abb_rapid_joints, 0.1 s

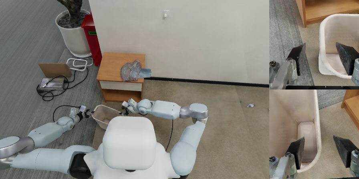R joints 10 58 -73 97 74 -29 0, 456 111 298, 21 63 -75, 93 -36 -5, 49. L joints 77 4 -2 -109 -83 1 0, 449 359 306, 66 -30 -69, -35 -93 8, 49. Camera -99 -17 1483, 55 1 -84, 3 -100 0
T_ROB_R: MoveAbsJ [10.3,58.4,-72.8,97.3,74.3,-28.7,0.4], vmax, fine, tool0;
T_ROB_R: g_MoveTo 49.2;
T_ROB_L: MoveAbsJ [77.5,4.5,-1.8,-108.9,-83.1,0.8,0.3], vmax, fine, tool0;
T_ROB_L: g_MoveTo 49.4;

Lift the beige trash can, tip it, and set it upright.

T_ROB_R: MoveAbsJ [15.6,53.6,-73.0,103.7,77.9,-30.4,0.3], vmax, fine, tool0;
T_ROB_R: g_MoveTo 50.1;
T_ROB_L: MoveAbsJ [76.6,18.9,5.5,-114.7,-91.3,-8.4,2.0], vmax, fine, tool0;
T_ROB_L: g_MoveTo 49.8;
